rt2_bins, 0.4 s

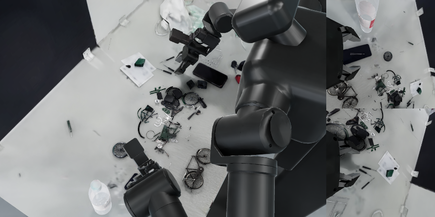R 370 -248 77, 47 18 -86, 37 -93 1, 64. L 251 278 114, 40 -18 -90, -42 -91 0, 80. Camera 28 559 1071, 25 -49 -84, -89 -46 0

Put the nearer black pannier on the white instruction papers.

0 90 126 127 128 128 126 85 128 128 128 128 128 128 63
